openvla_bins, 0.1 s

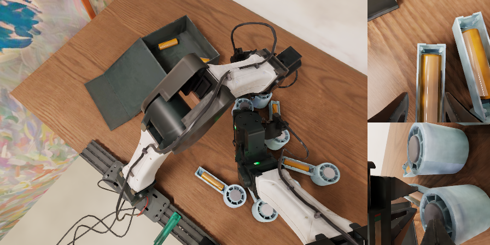R 181 -35 686, 17 -63 76, 16 78 61, 0. L 171 -114 729, -9 -11 99, 99 -15 7, 31. Camera 704, -1 -33 -94

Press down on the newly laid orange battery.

128 128 128 128 128 128 0 129 126 125 128 129 128 79
